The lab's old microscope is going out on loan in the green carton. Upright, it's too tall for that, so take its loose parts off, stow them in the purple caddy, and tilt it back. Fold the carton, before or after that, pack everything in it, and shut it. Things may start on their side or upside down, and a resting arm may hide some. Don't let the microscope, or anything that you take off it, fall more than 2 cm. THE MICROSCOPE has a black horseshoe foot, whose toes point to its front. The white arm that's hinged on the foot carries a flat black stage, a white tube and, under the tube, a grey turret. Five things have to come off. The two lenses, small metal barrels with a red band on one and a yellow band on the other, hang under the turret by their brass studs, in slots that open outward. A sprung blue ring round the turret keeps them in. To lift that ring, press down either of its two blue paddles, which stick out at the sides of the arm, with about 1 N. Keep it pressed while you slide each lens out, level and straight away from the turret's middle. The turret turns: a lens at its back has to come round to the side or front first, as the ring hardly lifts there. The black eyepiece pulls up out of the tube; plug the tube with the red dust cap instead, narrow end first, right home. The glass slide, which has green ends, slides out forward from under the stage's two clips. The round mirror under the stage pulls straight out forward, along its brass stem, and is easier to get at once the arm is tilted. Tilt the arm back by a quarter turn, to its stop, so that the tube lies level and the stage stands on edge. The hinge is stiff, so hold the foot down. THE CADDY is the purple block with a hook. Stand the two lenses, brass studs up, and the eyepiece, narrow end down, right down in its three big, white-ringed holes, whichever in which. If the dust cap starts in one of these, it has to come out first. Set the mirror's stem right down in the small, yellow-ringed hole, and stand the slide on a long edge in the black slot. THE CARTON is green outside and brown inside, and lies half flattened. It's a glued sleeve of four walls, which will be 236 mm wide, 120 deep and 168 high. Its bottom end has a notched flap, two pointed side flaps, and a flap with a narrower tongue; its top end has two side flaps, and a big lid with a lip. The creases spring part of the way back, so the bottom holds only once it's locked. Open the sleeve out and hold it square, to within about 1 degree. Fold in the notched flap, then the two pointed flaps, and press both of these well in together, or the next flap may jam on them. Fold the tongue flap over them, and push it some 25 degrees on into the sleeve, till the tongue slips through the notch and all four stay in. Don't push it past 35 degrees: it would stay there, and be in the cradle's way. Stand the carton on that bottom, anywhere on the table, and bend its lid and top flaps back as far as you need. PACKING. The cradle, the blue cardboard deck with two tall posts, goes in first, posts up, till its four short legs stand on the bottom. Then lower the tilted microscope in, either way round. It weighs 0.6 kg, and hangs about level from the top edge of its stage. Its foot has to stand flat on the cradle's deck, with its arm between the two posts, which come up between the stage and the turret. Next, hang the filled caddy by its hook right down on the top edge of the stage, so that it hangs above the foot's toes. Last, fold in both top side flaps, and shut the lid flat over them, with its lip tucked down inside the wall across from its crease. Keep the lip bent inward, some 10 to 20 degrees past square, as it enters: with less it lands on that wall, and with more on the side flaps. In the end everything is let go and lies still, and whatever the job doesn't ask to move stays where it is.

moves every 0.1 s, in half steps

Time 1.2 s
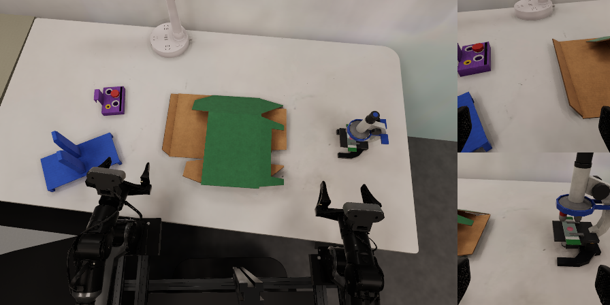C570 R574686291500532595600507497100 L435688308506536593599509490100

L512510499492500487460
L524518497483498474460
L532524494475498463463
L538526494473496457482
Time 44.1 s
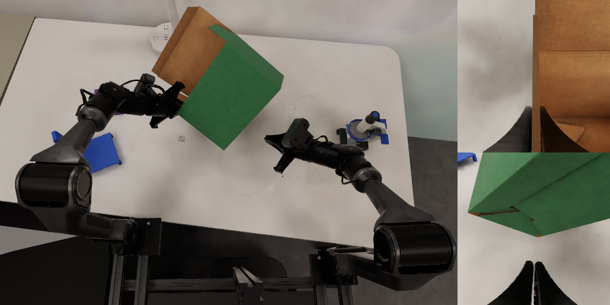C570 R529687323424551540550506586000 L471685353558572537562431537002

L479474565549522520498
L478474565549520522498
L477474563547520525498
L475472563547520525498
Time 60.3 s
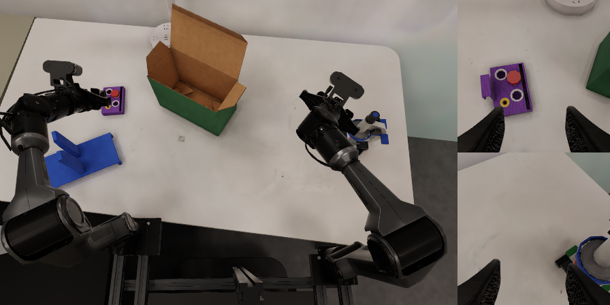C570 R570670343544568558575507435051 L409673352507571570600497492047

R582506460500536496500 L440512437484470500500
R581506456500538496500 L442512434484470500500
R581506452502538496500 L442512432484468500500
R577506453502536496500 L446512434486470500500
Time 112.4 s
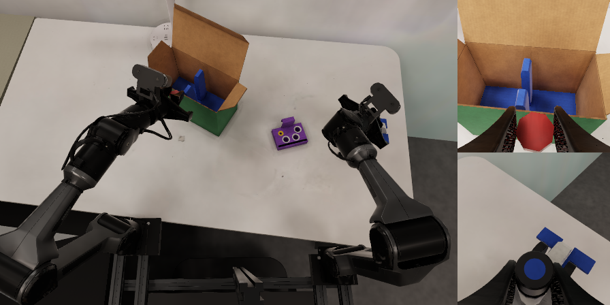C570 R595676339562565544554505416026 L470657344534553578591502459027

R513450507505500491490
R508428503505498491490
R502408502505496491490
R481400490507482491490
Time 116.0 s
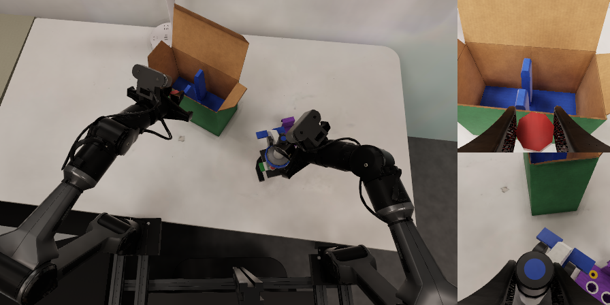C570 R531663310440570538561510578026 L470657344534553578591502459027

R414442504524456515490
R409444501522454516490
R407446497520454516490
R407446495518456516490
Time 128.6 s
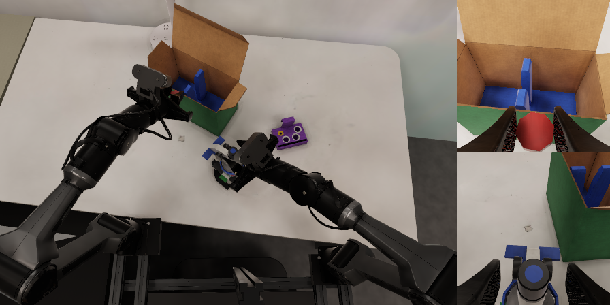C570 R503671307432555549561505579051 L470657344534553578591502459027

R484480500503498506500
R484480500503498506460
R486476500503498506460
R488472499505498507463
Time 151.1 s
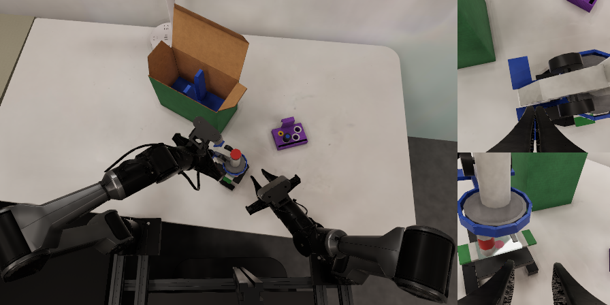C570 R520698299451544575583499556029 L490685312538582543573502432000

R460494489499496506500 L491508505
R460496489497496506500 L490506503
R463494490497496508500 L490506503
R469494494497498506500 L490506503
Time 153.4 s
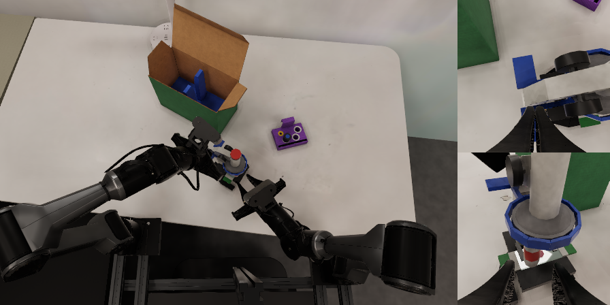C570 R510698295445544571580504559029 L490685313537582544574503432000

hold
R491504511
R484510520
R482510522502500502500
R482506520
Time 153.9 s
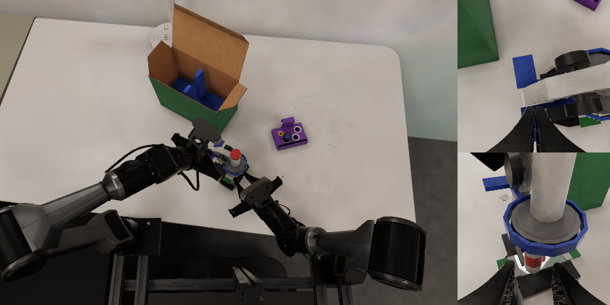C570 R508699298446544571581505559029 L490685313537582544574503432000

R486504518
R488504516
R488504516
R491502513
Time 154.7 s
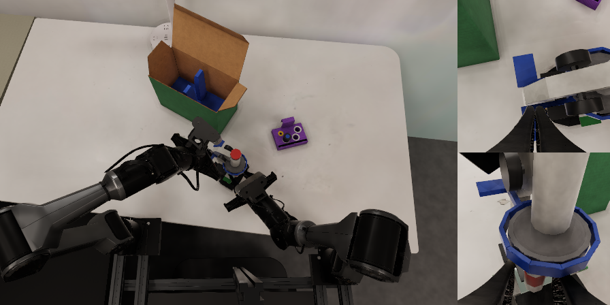C570 R505701302446543572581505558029 L490686313537582544574503433000

R498498502
hold
R500498502500500502471
R498498502500498500471
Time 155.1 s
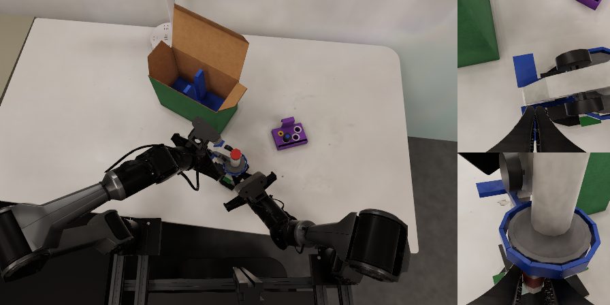C570 R505701302446543572581505558016 L490686313537582544574503433000

R498498502500498500484
R498498502502498500485
R498498500500498500485
hold
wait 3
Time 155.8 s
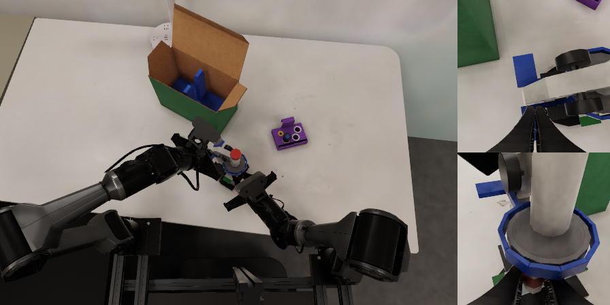C570 R505701302445543572581505558016 L490686313537582544574503433000

R502498502500494500490
R504498502502488500490
R506500501502484500490
R508500501500482500490
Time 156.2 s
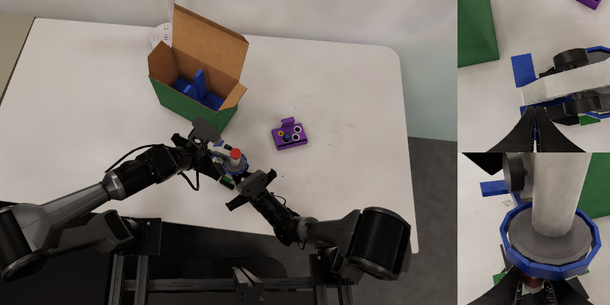C570 R505701302441542569577505564016 L490686313537582544574503433000

R510498501500482500490
R510500501500482500490
R510500503500482500490
R512500503500482500490
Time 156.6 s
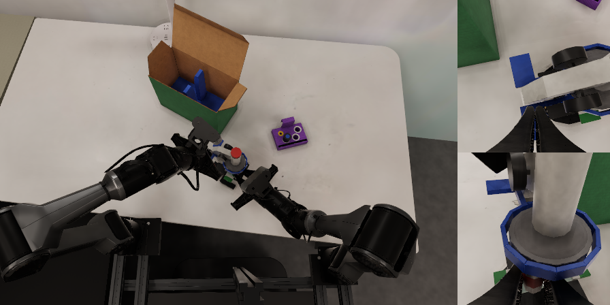C570 R506701303433542562569504572016 L490686313537582544574503433000

R512498503500482500490
R510500501500484500490
R510500501500484500490
R510500503500484500490
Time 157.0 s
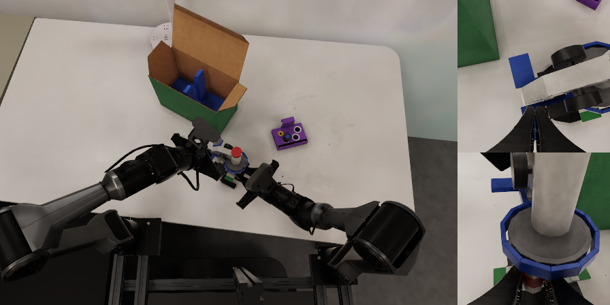C570 R508701304428542554562504579016 L489686313537582544574503433000

R511498505500484500490
R509500505498484500490
R507500505500482500490
R505498505500482500490
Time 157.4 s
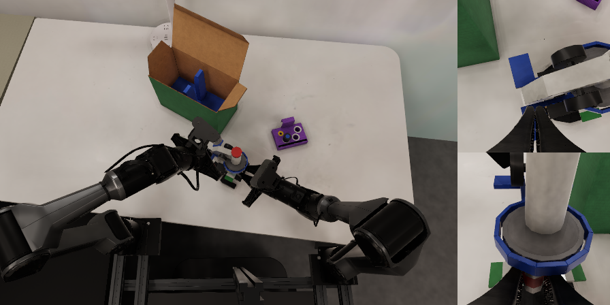C570 R509701304423543548555504584016 L489686313537582544574503433000

R503500506500482500490
R503500508500484500490
R501498508498484502490
R501498510498484502490
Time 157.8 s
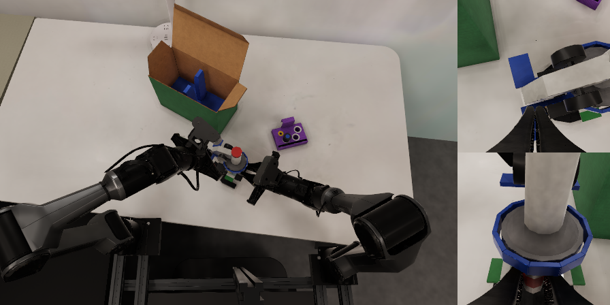C570 R510701305419543539545504589016 L489686313537582544574503433000

R501498510498482502490
R499498510500482502490
R499498508500482502490
R499498508500484502490
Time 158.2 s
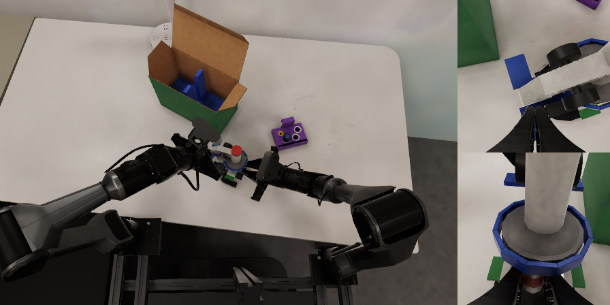C570 R511701307415543529534504594016 L489686313537582544574503433000

R497498508498484502490
R497498508498484502490
R497498508498490502490
R498498504
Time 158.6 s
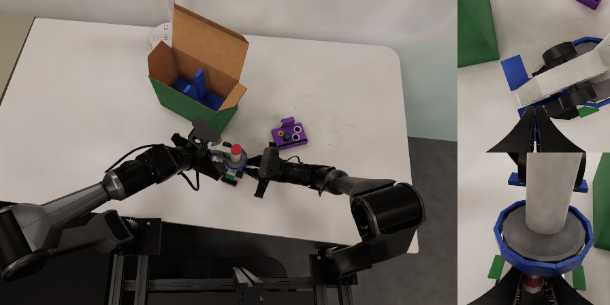C570 R511701308413543522527504596015 L489686313537582544574503433000

hold
R498498502
R498498502
R498498502
R498498502
R498498502
R498498502
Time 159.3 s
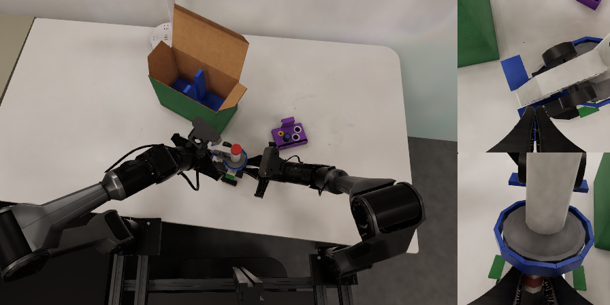C570 R511701308412543522526505596015 L489686313537582544574503433000

hold
hold
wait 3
R500498502500500500514
R500498502500500500505
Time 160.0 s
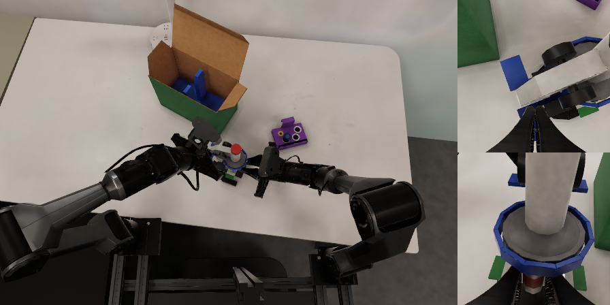C570 R511701308412543522526505596017 L489686313536582544574503433000

hold
hold
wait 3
R502502502
R503502506
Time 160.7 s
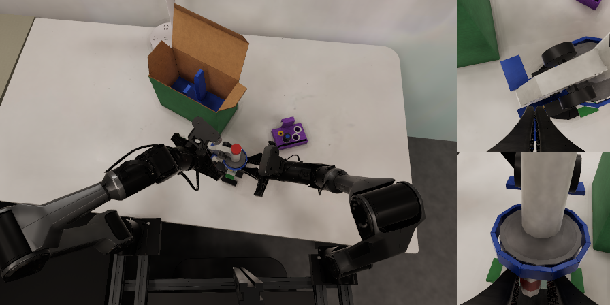C570 R511701308412542522526505596020 L489686313536582544574503433000

R503502510500498500500
R504502514
R504502516502496498500
R504500516
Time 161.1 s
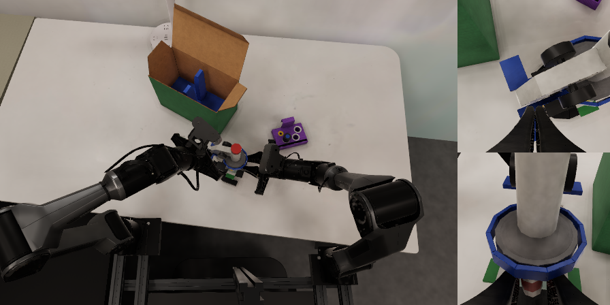C570 R511701310412542520525505597020 L489686313536582544574503433000

R503500512
R503502508
R503502506
R503502506
R503502506
R503500506
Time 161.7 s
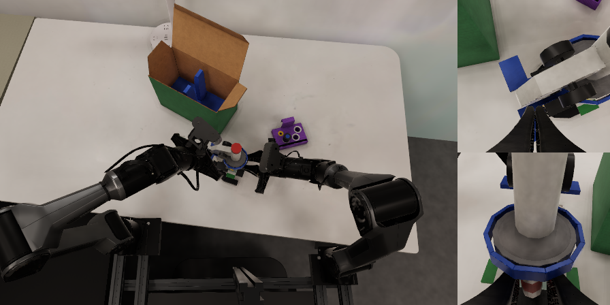C570 R511701310412542520524505597020 L489686313536582544574503433000

R503500506
R502500504
hold
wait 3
R502500500 L491498489496510504500
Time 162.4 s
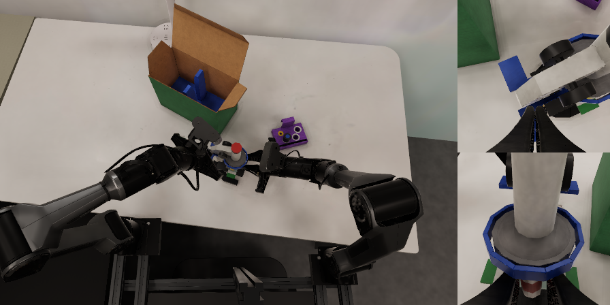C570 R511701311412542520524505597020 L489686313536582544574503433000

R504500498 L482496480495520511500
R504500498 L483496478495522511500
R504500498500500500479 L496496482495526505500
R504500496500500500479 L509496491496532498500
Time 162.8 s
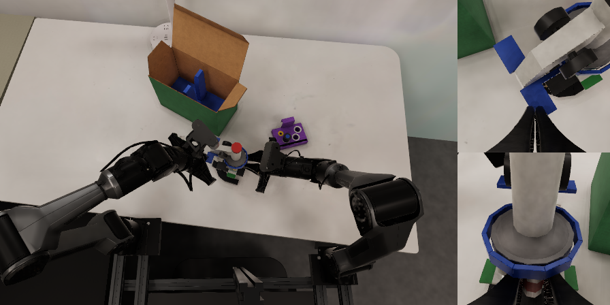C570 R512701311412542520524505597015 L485687310535586536564506423000

R502500496500500500485 L518494500497538494500
R501500494500498500485 L523492507501540490500
R501500494500498500485 L523492509501528492500
R501500494 L524488513505522489500
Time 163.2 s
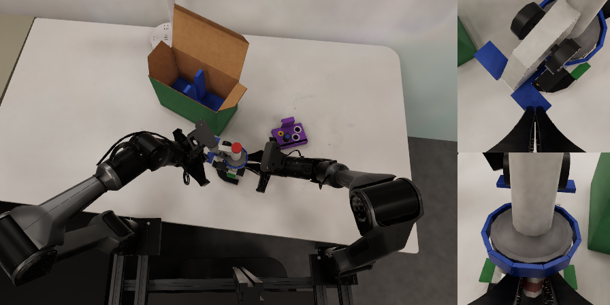C570 R512701311412542520524505597015 L486688309543587526547503412000

R499500494 L522484519507518487500
R499500494 L523484523509520487500
R499498494 L522484519509518489500
R499500494 L518484514505510491500
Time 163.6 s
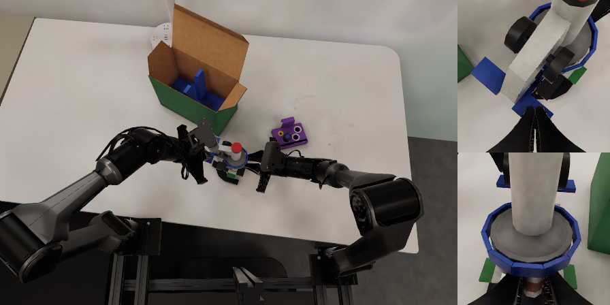C570 R512701311412542520524505597015 L487687311549584523537504407000

R499500494 L516486512503502492500
R499500494 L513486511503498494500
R499500494 L513488509503498494500
R499500494 L511488509501498494500
R500498496 L511488511501498494500
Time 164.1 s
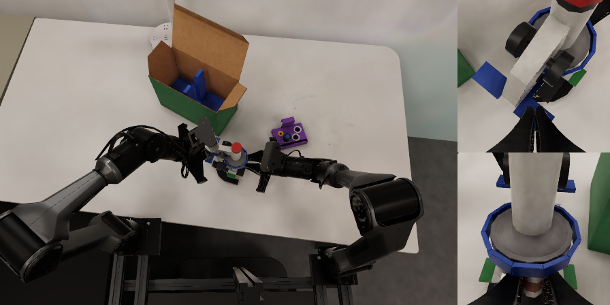C570 R512701311412542520524505597015 L487687311550584522536504407000

R500498496 L511490509
R500500496 L511490509
R500498496 L511490507
R500498496 L511490507
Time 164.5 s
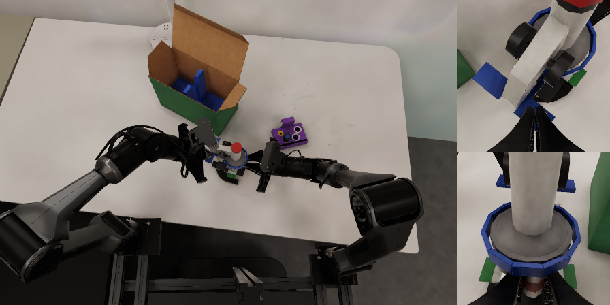C570 R512701311412542520524505597015 L487687312550584522536504407000

R500498496 L511490507
R500500496 L511490507
R498500496 L511490507
R498500496 L511490507
R500500496 L507492507
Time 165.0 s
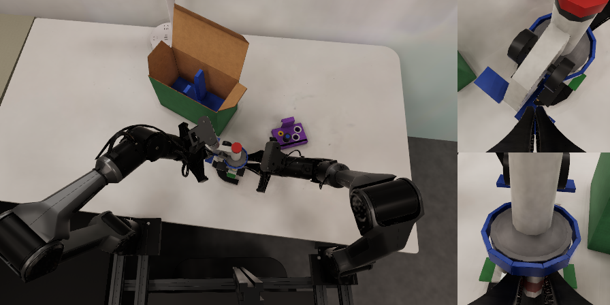C570 R512701311412542520524505597015 L488686312551583523536503407000

R500500496 L504496504
R498500496 L502498502
R498500496
R498498496
R498500496
R498500496
R498498496
R498500496
R498500496
R498500496
R498500496 L502508500500498500500
R500498496 L502516498502494498500
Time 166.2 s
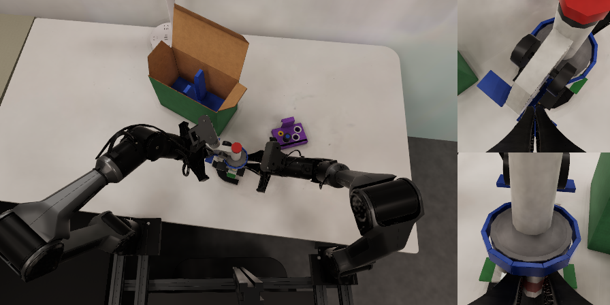C570 R512701311412542520524505597015 L489686313552582524538504407000

R500500496 L502522496502494498500
R498500496 L499528492
R498498496 L497520492
R500500496 L497520492
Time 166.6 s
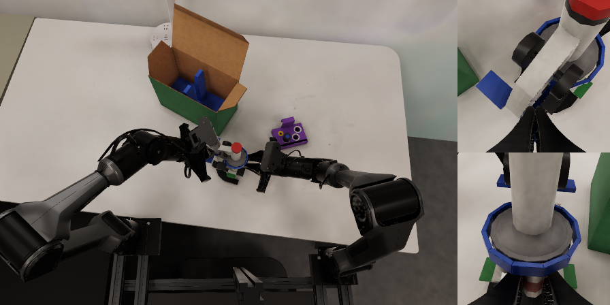C570 R512701311412542520524505597015 L489688313552581527540504408000

R500500496 L497522490
R498500496 L497526490
R498500496 L497526492
R498500496 L497520492
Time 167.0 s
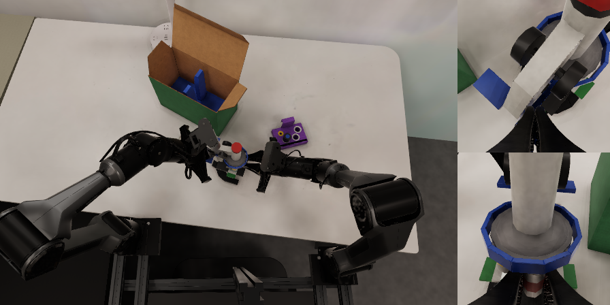C570 R512701311412542520524505597015 L489690313553581527540504409000

R500500496 L497516490
R498498496 L497516490
L497514490
L495514491
L495514493
L495514491
L495514491
L495514491
L495514491
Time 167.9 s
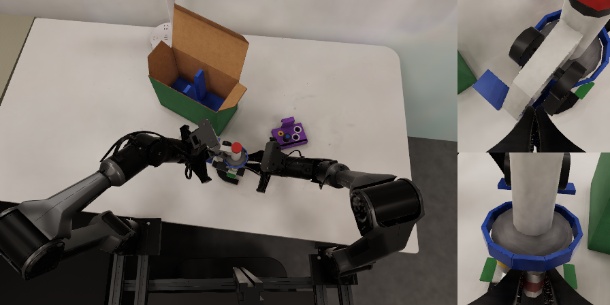C570 R512701311412542520524505597015 L490690313553581527540504408000

L495516491
L497514492
L497512492
L497510492
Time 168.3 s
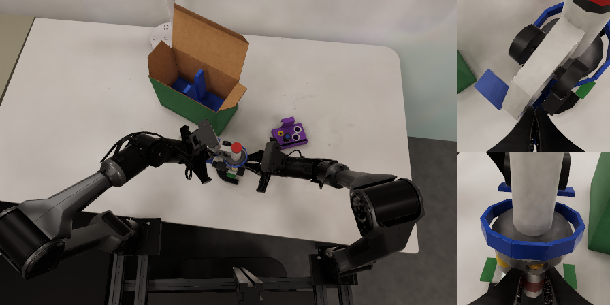C570 R512701311412542520524505597015 L490691313553581527540504409000

L497508492
L497508492
L497508492
L497508492
L497508492
L497508492
L497508492
L497506492
L497506494
R510502497 L497506494
R518502496 L497506494
R529504492 L497506494
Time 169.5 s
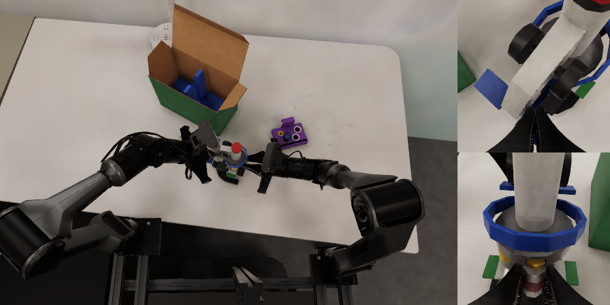C570 R513701310412542520525506597015 L490691313553581527540504409000

R539502491 L497506494
R551500504502506500490 L497506494
R556498517504512502490 L497506494
R550492546506526503490 L497506494
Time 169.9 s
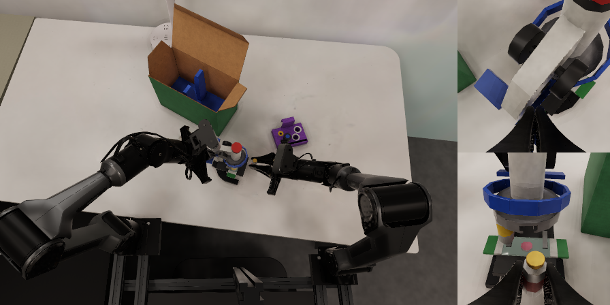C570 R521701310412543523528506596015 L490691313553581527540504409000

R540486570509536505490 L497506494
R538484584511544505490 L497506494
R543486594508552503490 L497506494
R553492590506554501490 L497506494
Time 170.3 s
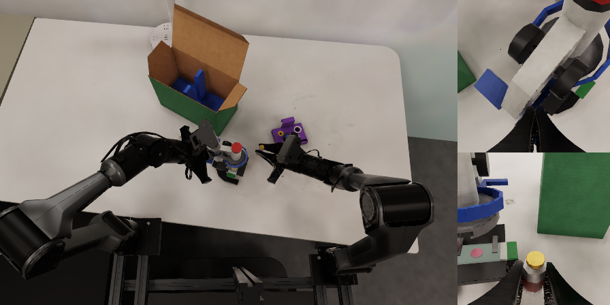C570 R525699322419539544549503587015 L490691313553581527540504409000

R558496586504552500490 L497506494
R562498577504552500490 L497506494
R565498573502552500490 L497506494
R571502568500552500490 L497506494
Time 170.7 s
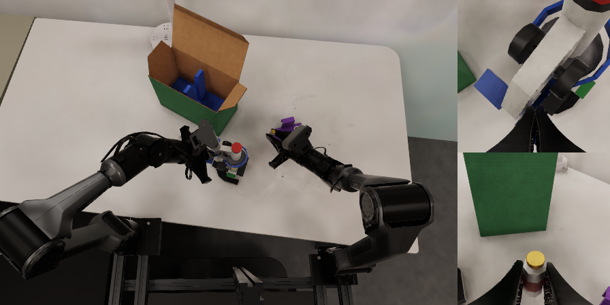C570 R533699333434537565571503570015 L490691313553581527540504409000

R574504564498550500490 L497506494
R577508555496550500490 L497506494
R580510549494550499490 L497506494
R581514541492550499490 L497506494
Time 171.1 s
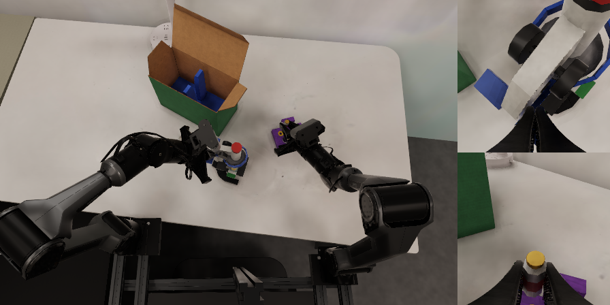C570 R543700341454539580587504549015 L490691313553581527540504409000

R581516535492548501490 L497506494
R559510523494534501490 L497506494
R546520517496528500490 L497506494
R540528511494522499490 L497506494
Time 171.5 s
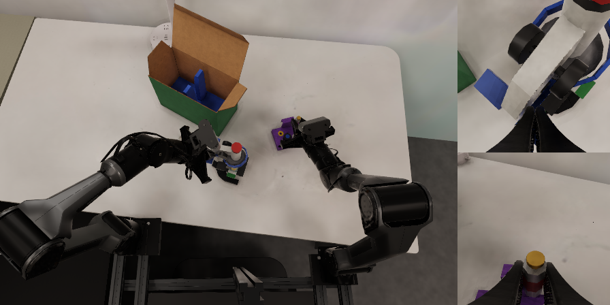C570 R551701345469541586595506531015 L490691313553581527540504409000

R535534510494520499490 L497506494
R527526507496516500490 L497506494
R517524506498510500490 L497506494
R511522505 L497506494
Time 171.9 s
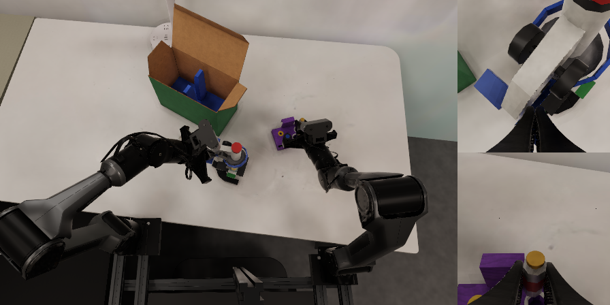C570 R555705346476543587597508523015 L490691313553581527540504409000

R507522505 L497506494
R507522505 L497506494
R507522505 L497506494
R506522503 L497506494
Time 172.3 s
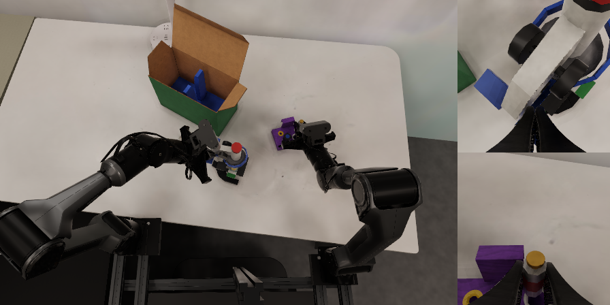C570 R555708346476543587597508523015 L490691313553581527540504409000

R504518504 L497506494
R506512503 L497506494
R506506503 L497506494
R506504503 L497506494
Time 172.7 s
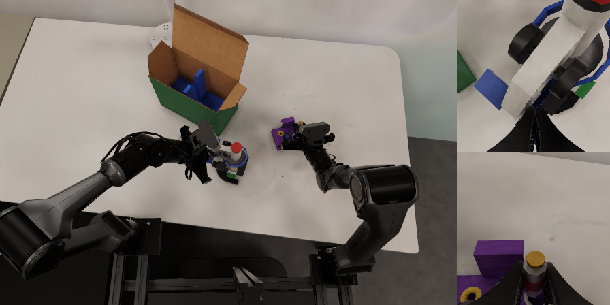C570 R555710346476543587597508523015 L490691313553581527540504409000

R504504504 L497506494
R504504504 L497506494
R506504503 L497506494
R506504503 L497506494
R506504503 L497506494
R506504503 L497506494
R506504503 L497506494
R504504504 L497506494
R504504504 L497506494
R504504504 L497506494
R504502504 L497506494
R502502504 L497506494
R502502504 L497506494
R504502504 L497506494
R504502504 L497506494
R504502504 L497506494
R502502504 L497506494
R502502504 L497506494
R502502504 L497506494
R504502504 L497506494
R504502504 L497506494
R502500504 L497506494
L497506494
R502500504 L497506494
R506506503 L497506494
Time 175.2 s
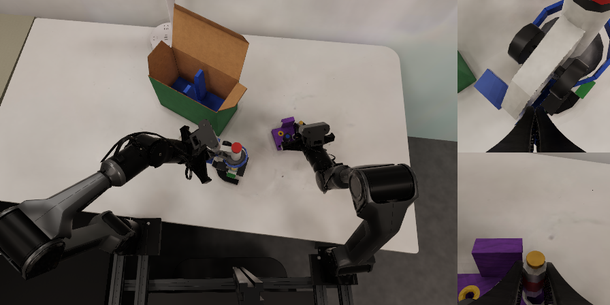C570 R555710346476543587597507523015 L490691313553581527540504409000

R508512503 L497506494
R506512503 L497506494
R508512503 L497506494
R508510503 L497506494
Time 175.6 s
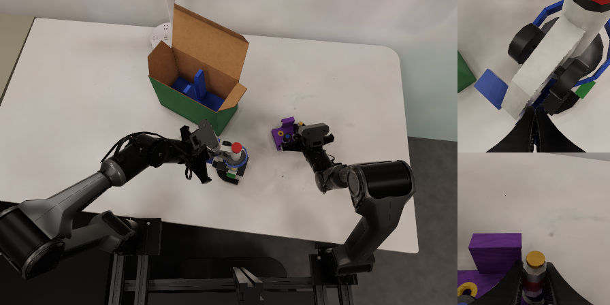C570 R555712346476543587597508523015 L490691313553581527540504409000

R508510503 L497506494
R506508503 L497506494
R506508503 L497506494
R506512503 L497506494
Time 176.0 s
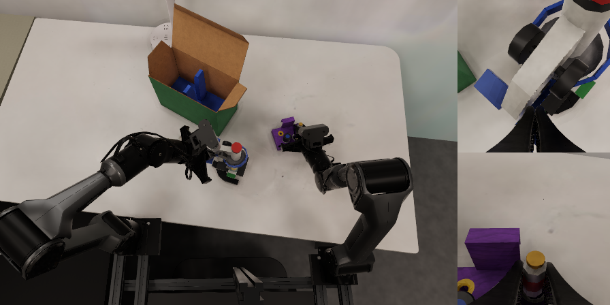C570 R555714346476543587597508523015 L490691313553581527540504409000

R506516503 L497506494
R504514504 L497506494
R504510504 L497506494
R504506502 L497506494
